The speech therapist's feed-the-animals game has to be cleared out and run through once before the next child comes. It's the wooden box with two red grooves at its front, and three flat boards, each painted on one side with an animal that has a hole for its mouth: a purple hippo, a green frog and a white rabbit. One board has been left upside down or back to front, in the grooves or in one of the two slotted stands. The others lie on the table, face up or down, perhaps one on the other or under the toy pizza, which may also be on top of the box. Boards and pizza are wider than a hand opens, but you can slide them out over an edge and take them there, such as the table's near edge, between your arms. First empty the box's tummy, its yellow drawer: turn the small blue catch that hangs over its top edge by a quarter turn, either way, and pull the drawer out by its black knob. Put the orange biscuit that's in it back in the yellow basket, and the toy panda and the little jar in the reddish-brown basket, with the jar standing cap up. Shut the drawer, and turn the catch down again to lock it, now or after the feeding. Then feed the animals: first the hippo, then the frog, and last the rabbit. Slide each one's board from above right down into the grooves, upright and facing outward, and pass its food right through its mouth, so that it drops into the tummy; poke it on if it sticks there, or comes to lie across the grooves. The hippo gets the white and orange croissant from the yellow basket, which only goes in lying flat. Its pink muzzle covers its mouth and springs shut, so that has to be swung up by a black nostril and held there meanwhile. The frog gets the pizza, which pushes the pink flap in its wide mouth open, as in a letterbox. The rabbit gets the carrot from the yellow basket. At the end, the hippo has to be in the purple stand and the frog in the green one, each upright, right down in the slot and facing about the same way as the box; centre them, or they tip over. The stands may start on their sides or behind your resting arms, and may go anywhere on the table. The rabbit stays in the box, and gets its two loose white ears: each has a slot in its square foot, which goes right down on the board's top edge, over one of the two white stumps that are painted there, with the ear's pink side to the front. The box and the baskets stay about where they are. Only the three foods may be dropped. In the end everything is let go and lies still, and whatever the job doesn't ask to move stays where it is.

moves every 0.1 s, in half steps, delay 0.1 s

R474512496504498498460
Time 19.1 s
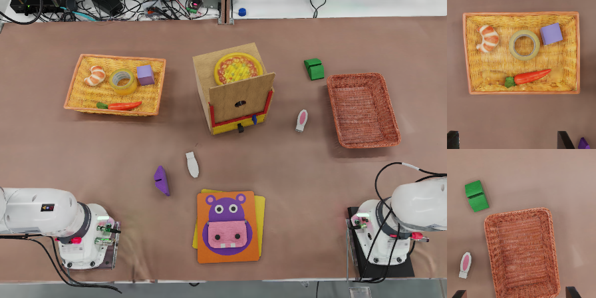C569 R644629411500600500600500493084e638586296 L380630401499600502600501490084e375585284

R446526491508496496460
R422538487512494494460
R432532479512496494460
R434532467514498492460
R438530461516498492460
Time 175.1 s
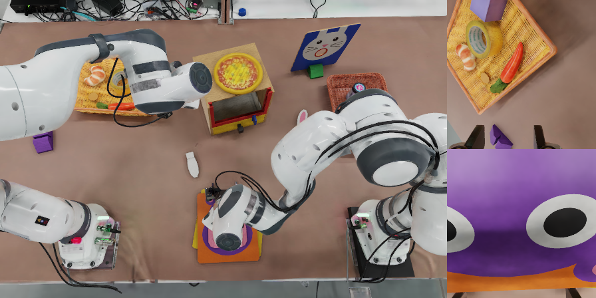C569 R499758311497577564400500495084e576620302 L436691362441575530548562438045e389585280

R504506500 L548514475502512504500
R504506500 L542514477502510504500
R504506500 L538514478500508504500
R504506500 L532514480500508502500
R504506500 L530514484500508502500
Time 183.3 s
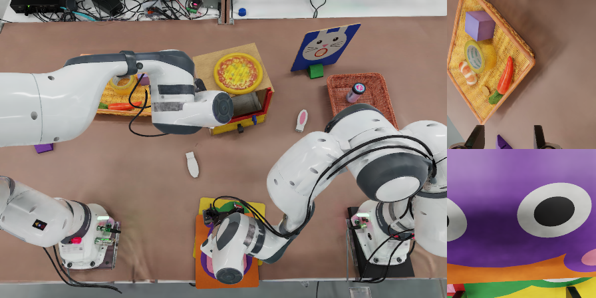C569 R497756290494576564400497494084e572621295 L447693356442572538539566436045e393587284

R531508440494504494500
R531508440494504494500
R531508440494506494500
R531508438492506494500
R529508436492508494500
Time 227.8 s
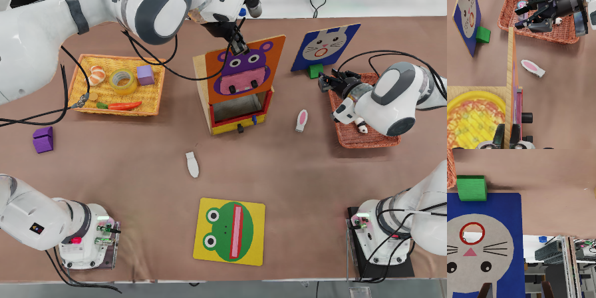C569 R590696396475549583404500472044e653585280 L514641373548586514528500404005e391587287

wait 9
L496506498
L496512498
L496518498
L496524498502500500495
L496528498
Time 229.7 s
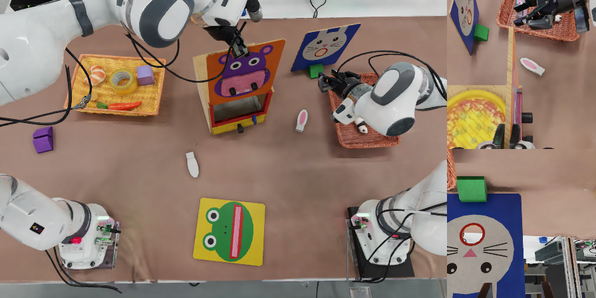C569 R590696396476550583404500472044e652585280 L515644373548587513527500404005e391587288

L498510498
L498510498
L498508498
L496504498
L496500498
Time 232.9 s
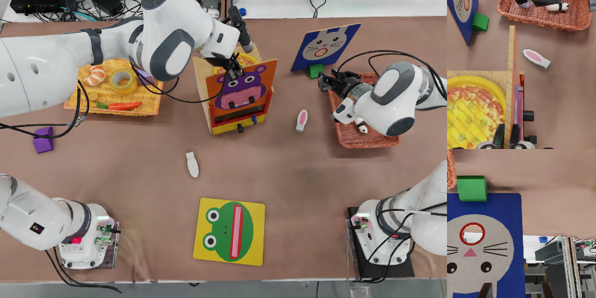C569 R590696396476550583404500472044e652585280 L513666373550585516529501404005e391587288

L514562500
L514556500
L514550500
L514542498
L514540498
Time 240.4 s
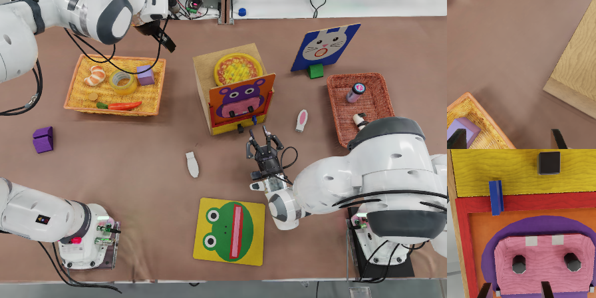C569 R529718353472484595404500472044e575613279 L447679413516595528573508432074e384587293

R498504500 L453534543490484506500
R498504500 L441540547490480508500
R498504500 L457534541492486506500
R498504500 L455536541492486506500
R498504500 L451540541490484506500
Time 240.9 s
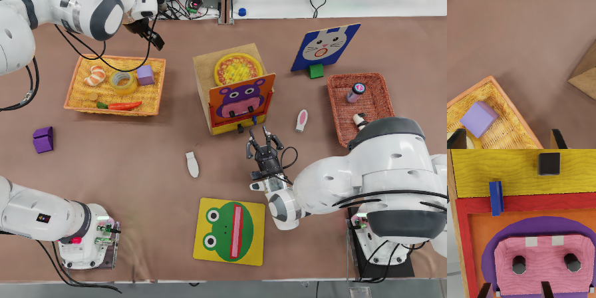C569 R529718353472484595404500472044e575613279 L436683418510596527578509438074e383588296

L441544543490480506500
L458536537490486504500
L454540537490486506500
L450542537490484506500
L438546539490482508500
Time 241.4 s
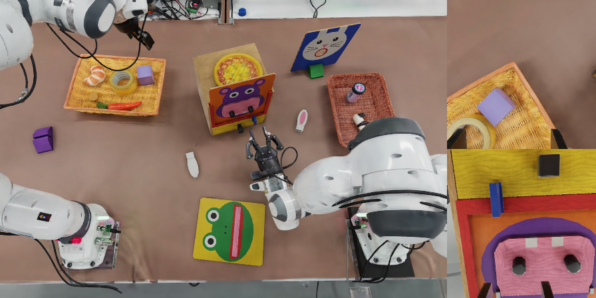C569 R529718353472484595404500472044e575613279 L423689423504597524584510447074e382589300

L456540533492486506500
L452542533492486506500
L450546533490484506500
L438552535490482506500
L454544531492486506500
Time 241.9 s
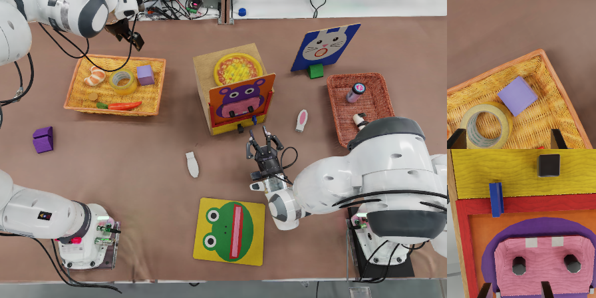C569 R529718353472484595404500472044e575613279 L411695426498598521589512455074e381590304

L450548531492486506500
L448550529492484506500
L438556531490482506500
L454546527492486504500
L452550529492486504500
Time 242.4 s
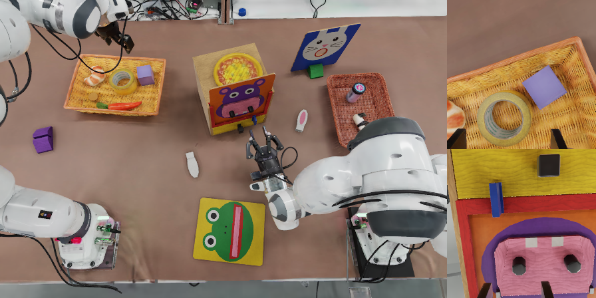C569 R529718353472484595404500472044e575613279 L399701428494598518592513463074e380592308

L448554527492484506500
L438560529490482506500
L454552527492486506500
L452556527492486506500
L448558525492486506500
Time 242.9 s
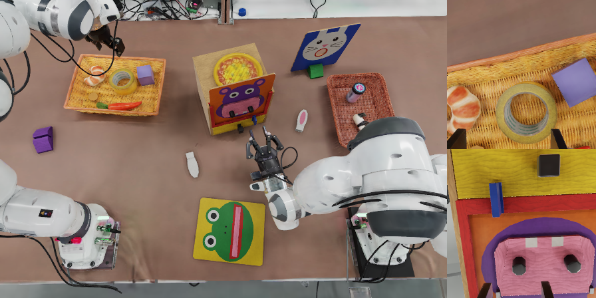C569 R529718353472484595404500472044e575613279 L387709429489598514595514471074e379595313

L440564525492484506500
L454552525492488504500
L450556525492488504500
L446560527492486506500
L442564525492484506500
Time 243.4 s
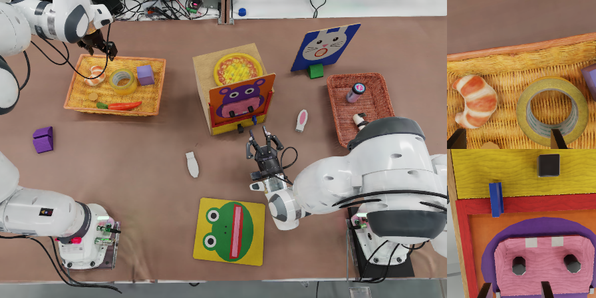C569 R529718353472484595404500472044e575613279 L375717430486599509597516479074e377598318

L454558523494488506500
L460554524494488504500
L468548524496490504500
L470544524496492504500
L474542524496492504500
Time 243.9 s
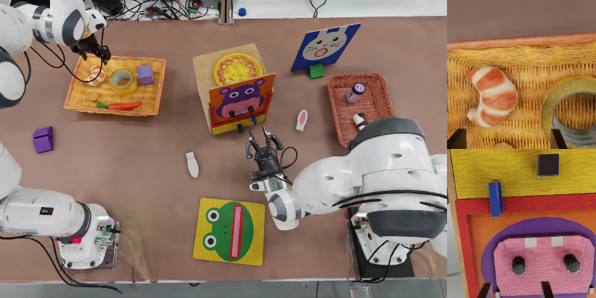C569 R529718353472484595404500472044e575613279 L366724430483598505598517486074e376601323

L478538524496494504500
L484534522496494502500
L486532522
L488530520
L488530520498496502500
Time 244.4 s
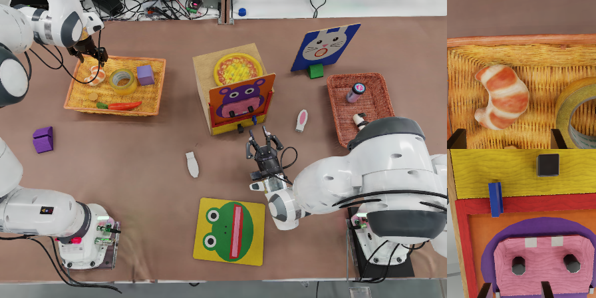C569 R529718353472484595404500472044e575613279 L361727431482598503598518489074e375603325

L488530520
L494528520
L498524522
L502522522
L504520522
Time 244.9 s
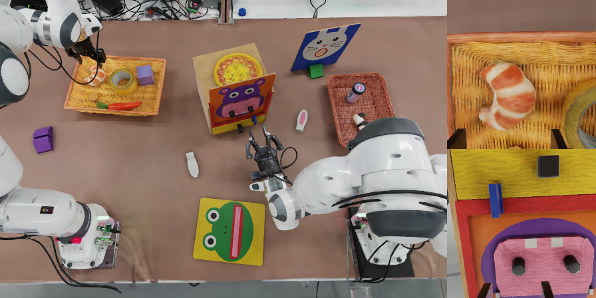C569 R529718353472484595404500472044e575613279 L359729430482598502598518490074e375604327

L504520522
L504520522
L504520520
L504516514
L504508508
L504500504
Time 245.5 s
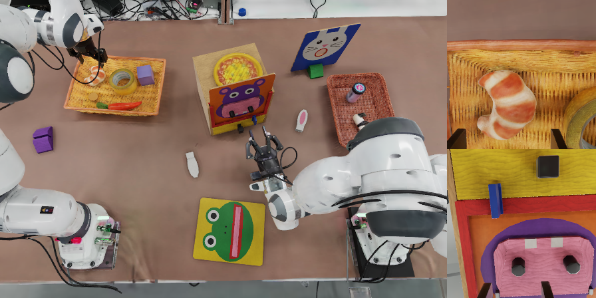C569 R529718353472484595404500472044e575613279 L359732433482598502598519490074e375607329

L504494500
L504492496
L502494494
L500496492
L500496492
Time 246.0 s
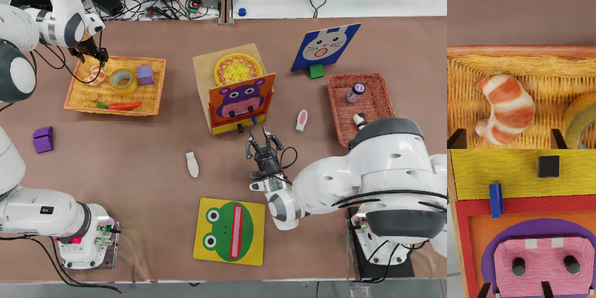C569 R529718353472484595404500472044e575613279 L360732434481598502598519490074e375608330

L500496492
L500496492
L500496492
L500496492
L494522492
L490548494
L486572496
L484586502500502500500
L486578508
L486572512
L486560514
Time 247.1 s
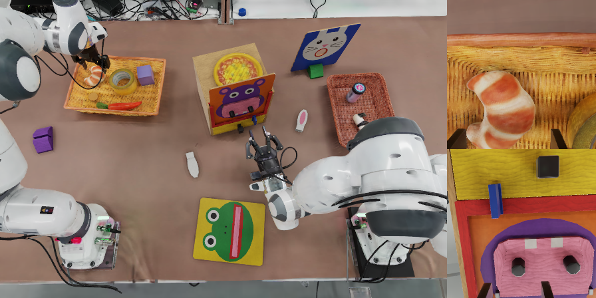C569 R529718353472484595404500472044e575613279 L359741432481598501598519490074e375610332

L486552516
L486546518
L486540518
L488538518
L488536520
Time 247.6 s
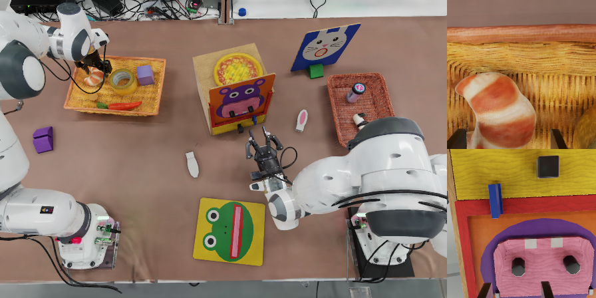C569 R529718353472484595404500472044e575613279 L357748431481598501598519490074e375613335

L488536520
L488538520
L488534522
L490530522
L490524522
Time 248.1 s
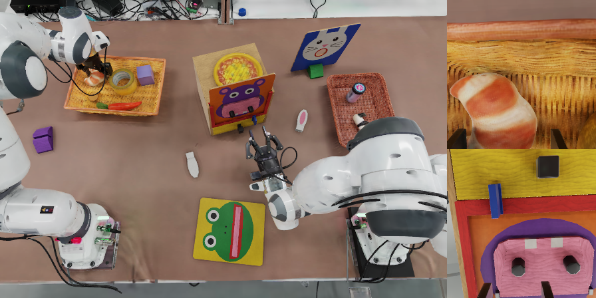C569 R529718353472484595404500472044e575613279 L357751431481598501598519490074e375615336

L492522522
L492522520
L492522520
L494520518
L496516514
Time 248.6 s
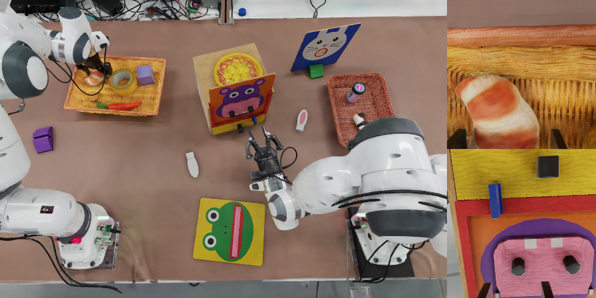C569 R529718353472484595404500472044e575613279 L356751432481598501598519490074e375616337

L502512508
L506510504
L508506500
L508504498
L508504496
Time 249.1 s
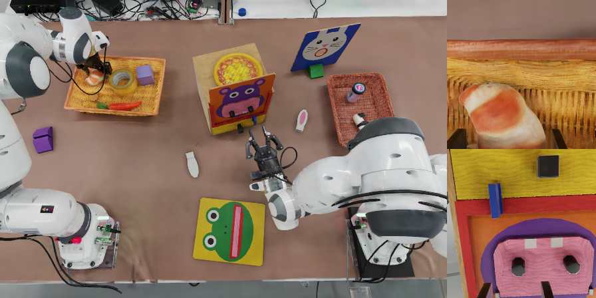C569 R529718353472484595404500472044e575613279 L355753434481598502598519490074e374618338

L506504496
L504504494
L504504494
L502504494
L502504494
L502504494
L502504494
L502504494
L502504494
L502504494498502500460
L502504494498502500460
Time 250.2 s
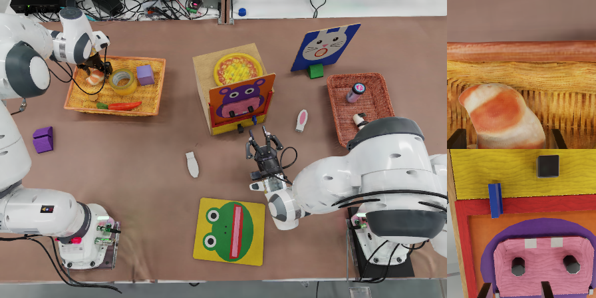C569 R529718353472484595404500472044e575613279 L355753434481598502598519490074e374618338

L502504494498502500460
L506510486498500500460
L506512484496500500460
L506512484496500498460
L504512484496500498460
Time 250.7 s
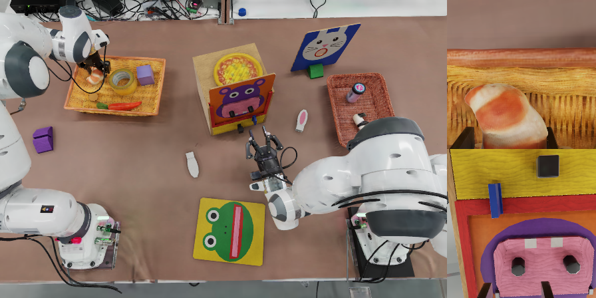C569 R529718353472484595404500472044e575613279 L355752435481598503597520489062e374617338

L504512484
L504512484
L506512484
L504512484
L504512484
L504512484
L504512484
L504512484
L504512484
L504512484
L504512484
L504512484
L504512484
L504512484
L504512484
L504512484
L504512484
R492494528 L504482484
R485490558 L504452484
R485490556 L504452484
R485488570498504500500 L504432482
R481492566496504500500 L502422480496498500460
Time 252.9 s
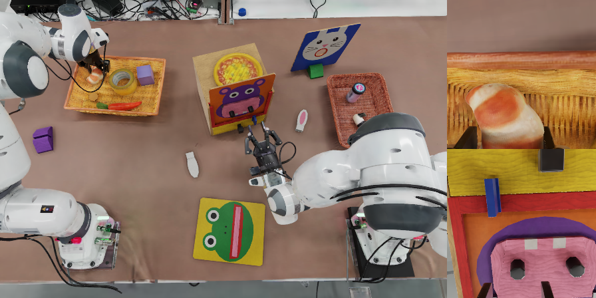C569 R527717358471483594404501471044e575613281 L356750436481598504597519489056e374616338

R477494562 L500416478496498500460
R481494548 L498426478496498500460
R486496536 L496428476496498500460
R488498526 L494432474494498500460
R488500520 L494434472494498500460
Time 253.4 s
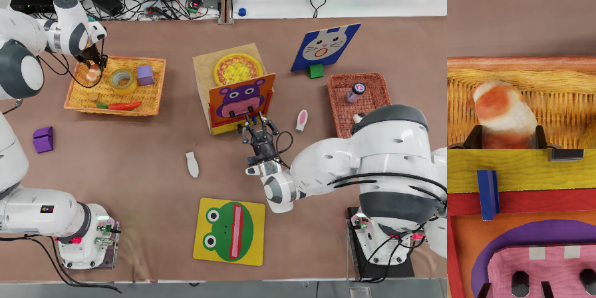C569 R525715367473483595404501472044e576613285 L356742437481598504597519489047e374613335

R490500520 L494434474
R490500520 L496436474
R490500520 L496438474
R490500520 L496440474
R490500520 L494440474
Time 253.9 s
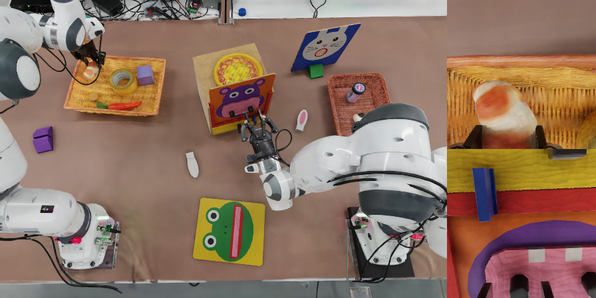C569 R525715369472483595404501472044e576613286 L356737437481598504597520489046e374611333

R492500518 L494446474
R492502516 L496452474
R492502512 L496458474
R492502510 L496460474
R492502510 L496462474
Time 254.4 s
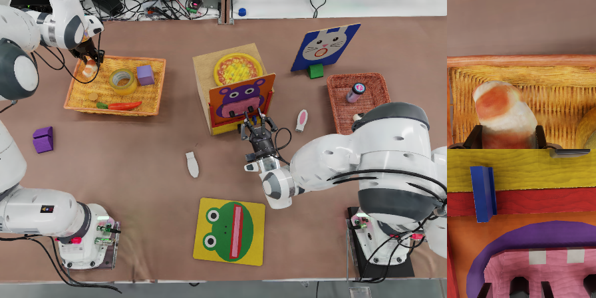C569 R524715370473483595404501472044e576613286 L356735437481598504597520489046e374610332

R494502510 L496462474
R494500508 L496464478
R496498506 L498472482
R498496500 L500486484
R498496496 L500500488
